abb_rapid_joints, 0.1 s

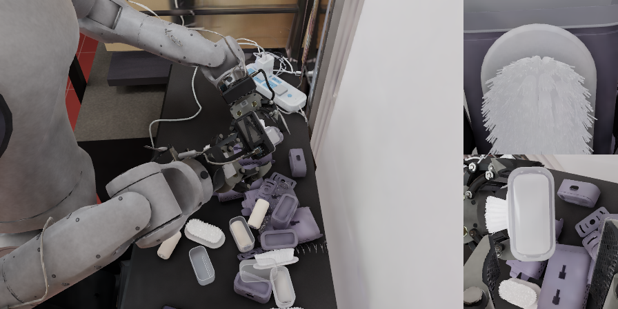R joints -97 -82 73 -128 -56 2 45, 390 -15 242, 70 63 -33, 43 -75 -51, 60. L joints 69 -56 -59 -88 102 -38 24, 430 64 171, 35 -90 -26, -86 -19 -47, 85. Camera 314 -449 753, 5 64 -76, 100 -8 0
T_ROB_R: MoveAbsJ [-96.9,-81.8,72.7,-127.7,-56.3,2.0,45.3], vmax, fine, tool0;
T_ROB_R: g_MoveTo 60.3;
T_ROB_L: MoveAbsJ [69.2,-56.3,-58.9,-88.3,101.5,-38.5,23.8], vmax, fine, tool0;
T_ROB_L: g_MoveTo 85.0;

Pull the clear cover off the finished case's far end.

T_ROB_R: MoveAbsJ [-95.8,-82.9,71.8,-126.7,-56.9,2.5,44.6], vmax, fine, tool0;
T_ROB_R: g_MoveTo 60.1;
T_ROB_L: MoveAbsJ [67.7,-56.2,-57.6,-87.3,102.7,-38.2,26.0], vmax, fine, tool0;
T_ROB_L: g_MoveTo 44.8;
